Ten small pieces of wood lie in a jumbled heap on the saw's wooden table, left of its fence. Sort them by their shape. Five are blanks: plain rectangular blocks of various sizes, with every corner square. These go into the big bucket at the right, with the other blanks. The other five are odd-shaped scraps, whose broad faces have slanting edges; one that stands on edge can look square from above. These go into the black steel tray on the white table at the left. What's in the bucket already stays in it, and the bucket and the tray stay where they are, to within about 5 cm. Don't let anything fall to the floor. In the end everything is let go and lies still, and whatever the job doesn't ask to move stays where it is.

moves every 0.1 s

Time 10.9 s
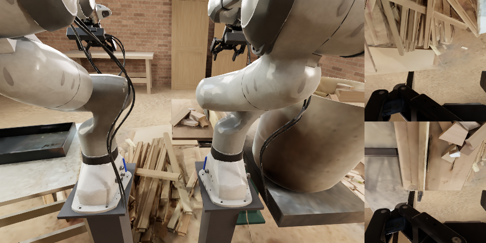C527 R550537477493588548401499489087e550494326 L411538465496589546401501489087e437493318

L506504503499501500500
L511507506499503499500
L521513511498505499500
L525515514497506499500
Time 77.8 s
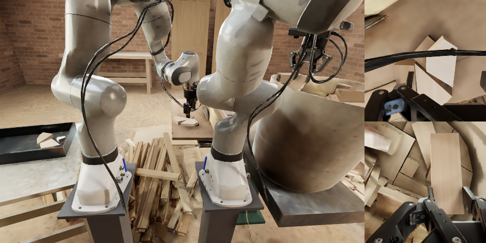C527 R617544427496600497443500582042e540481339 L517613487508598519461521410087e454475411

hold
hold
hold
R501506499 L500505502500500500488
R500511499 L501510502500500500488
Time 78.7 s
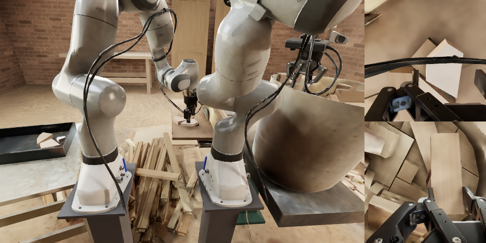C527 R617555427496600497443500582042e540481339 L517623489508598519461520410075e458479417

R501519501 L502515504
R501515501 L502511503
R502509500 L501508503
R501508500 L501507503
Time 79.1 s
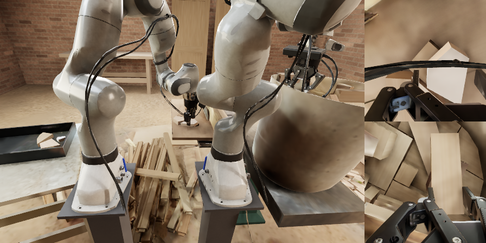C527 R617560427496600497443500582042e540481340 L518627490508598519461520410075e460482420

R501506500500500499514 L501505502500500500460
R501504500500500499513 L501503501500500500460
R501502500500500500513 L501501501500499500460
R501502500501500500507 L501501501500499500460
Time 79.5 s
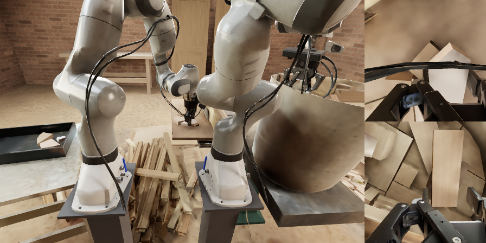C527 R617561427496600497443500582055e540481340 L518628490508598519461520410052e461482420

R501493501 L500493499500500500460
R500484501 L499486498500500500460
R499469500 L495473495500501500460
R498462499 L492466494499502501460
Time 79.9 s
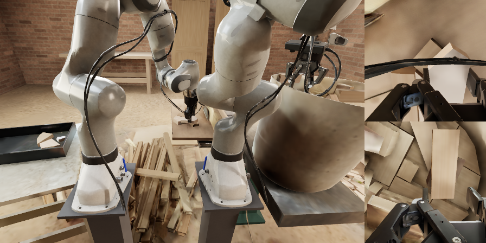C527 R617553427497600498443500582055e540481339 L517621490508598519460521411051e457478416

R491454505500496500532 L477463491498506503490
R484451512500493500532 L464464489497510505490
R473455522500488500529 L455466487497511505490
R468462526500485500519 L456466487498512505490
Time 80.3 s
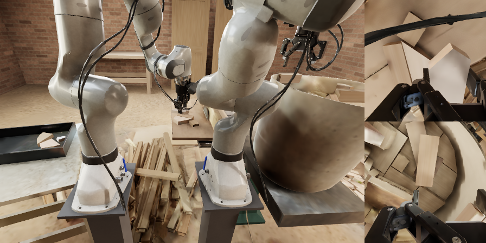C527 R609534434498600498432500573083e541481340 L502606486503599516446515417051e447470402

R474476521500488500509 L465472488498511505490
R484484512500493500500 L471477490498508504490
R489488508500494501500 L474480492498507503490
R491492507500496500500 L483487495499505502490
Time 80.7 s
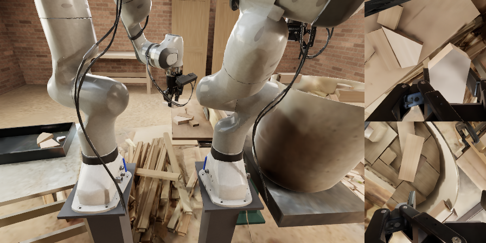C527 R602527439498600498424500565087e543481340 L490596482499599514436510424051e440466389

R496496503 L482486494500505502490
L479484493499507503490
L470477492499508504490
L479483494500505503490
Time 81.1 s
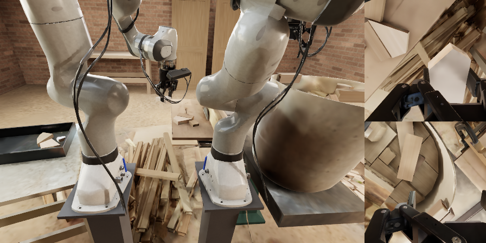C527 R602526440498600498424500565087e543480341 L480588480496599513428506431051e436465380

L483487493500505503490
L481488494500506503490
L477482495500506503490
L481485494500505502490
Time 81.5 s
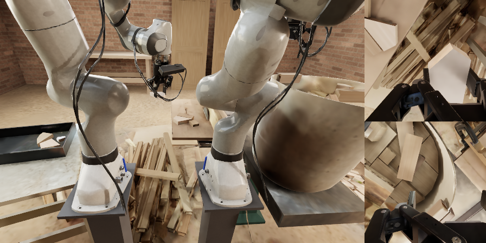C527 R602526440498600498424500565087e543480341 L473582478493599514422503437051e432465372

L490493496499503502490
L492495498499502501490
L491494498500502501490
L491493497500502501490
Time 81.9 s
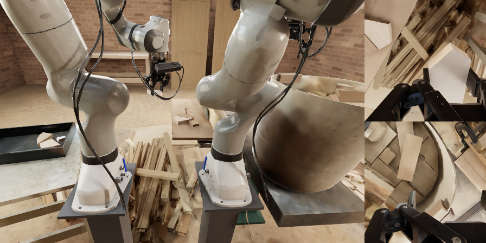C527 R602526440498600498424500565087e543480340 L469580477492599514420502440051e431466369

L492494496500502501490
L494495498500502501490
L493496499
L494496498500502501490
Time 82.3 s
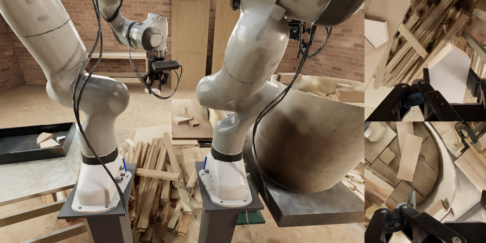C527 R602526440498600498424500565087e543480340 L466578476491599514419501442051e430466366

L494496498
L497497498
L498499499
hold
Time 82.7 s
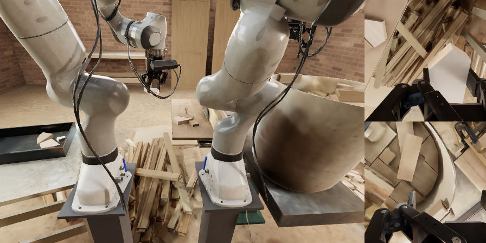C527 R602526440498600498424500565087e543480340 L465577476490599514418500443051e429466364

hold
R494502504500498500500 L493503498
R487505507500496500500 L485505496
R478509511500494500500 L475508494
R474510513500493500500 L470509492
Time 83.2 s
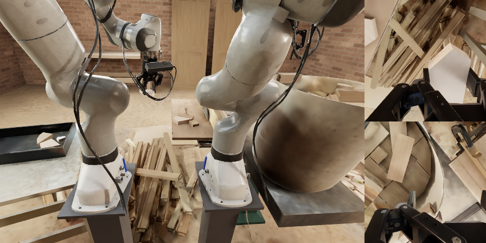C527 R595529443498600498419500559087e544481340 L458580474490599514418500443051e428467362

R473512515500493500500 L467510491
R474513515500493499500 L468510492
R475515515500492499500 L469510493
R475515514500492500500 L469511493
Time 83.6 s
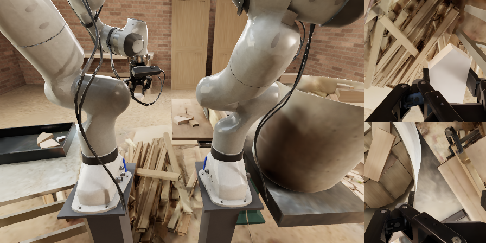C527 R584535449499600498413500549087e546482339 L444584470490599514418500443051e426468356

R477517514500493500500 L468510492
R478518515501492500500 L468510492
R478520515501492499500 L469510492
R479520514500492500500 L469510492
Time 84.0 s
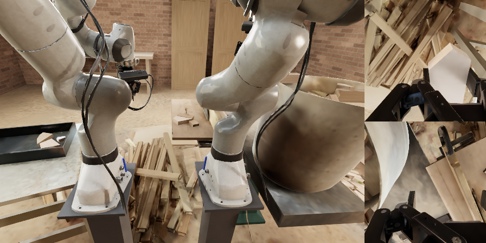C527 R574543455499600498407500537087e548481340 L431589466490599514418500443051e426469353

R480521514500492500500 L468510492
R481522516500493500500 L468510492
R482523515500493499500 L468510493
R482524514500492499500 L468510493
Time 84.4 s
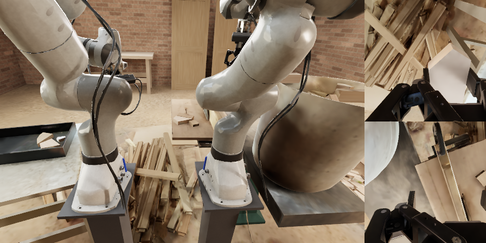C527 R566552461499600498404500526087e551479343 L418593463490599514418500443051e427470352

R483524514500492500500 L468510493
R483525514500492500500 L468512493
R484525515500492500500 L468512493
R483525515500493500500 L468511493
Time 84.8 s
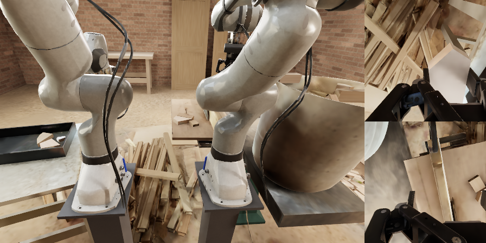C527 R559563467500600499401500514087e553475349 L404597459490599514418500443051e427469354

R483525514500493500500 L468510493
R483525514500492500500 L468511493
R483525514500492500500 L468511493e491497513
R484525515500492500500 L468511493e490497514
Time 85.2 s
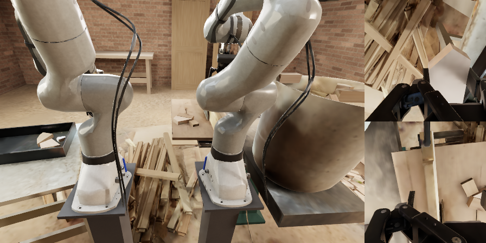C527 R551573472500600499400500503087e554471358 L391602456490599514418500443051e426468359

R484525515500492500500 L468510493
R483525515500493500500 L468511493
R483525514500493500500 L467511493
R483525514500492500500 L467511494
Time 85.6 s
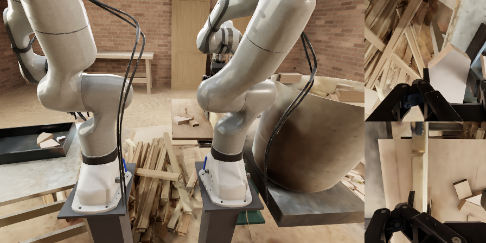C527 R544584478500600499400500491087e554467371 L377606452490599514418500443051e422467366

R483525515500492500500 L467510494
R483525515500492500500 L469511494
R483525515500492500500 L469511494
R483525515500493500500 L468511493
